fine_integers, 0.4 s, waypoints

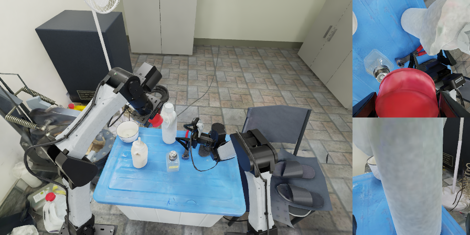R 437 -31 97, 36 93 -8, 93 -36 -10, 97. L 341 84 293, 35 -20 -92, 78 -48 40, 55. Camera -126 -17 791, 69 2 -72, 5 -100 2
43666,-3131,9676,-15742,-9677,-13558,9702,34089,8438,29320,24165,13540,2918,5463

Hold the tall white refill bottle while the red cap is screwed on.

44690,-1074,9048,-14818,-9692,-14514,9820,34081,8474,29209,24192,13565,2898,1394
